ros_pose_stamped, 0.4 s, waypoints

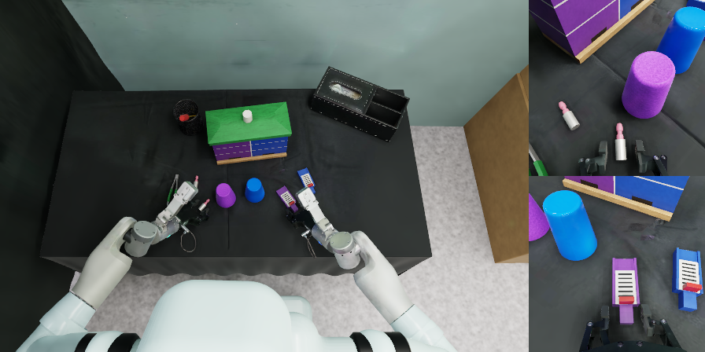R 394 -134 24, 63 43 -64, 56 -83 0, 39. L 402 164 22, 54 -46 -70, -64 -77 0, 35. Camera 46 -43 1177, 37 0 -93, 0 -100 -1
right_pose: {position: {x: 0.3943, y: -0.1342, z: 0.0245}, orientation: {x: -0.867, y: -0.264, z: -0.404, w: 0.125}}
right_gripper: {position: 0.0386}
left_pose: {position: {x: 0.4020, y: 0.1641, z: 0.0218}, orientation: {x: 0.867, y: -0.316, z: 0.361, w: 0.131}}
left_gripper: {position: 0.0346}

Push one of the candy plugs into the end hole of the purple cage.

right_pose: {position: {x: 0.3936, y: -0.1346, z: 0.0105}, orientation: {x: -0.867, y: -0.265, z: -0.404, w: 0.125}}
right_gripper: {position: 0.0384}
left_pose: {position: {x: 0.4023, y: 0.1642, z: 0.0215}, orientation: {x: 0.867, y: -0.316, z: 0.362, w: 0.130}}
left_gripper: {position: 0.0342}
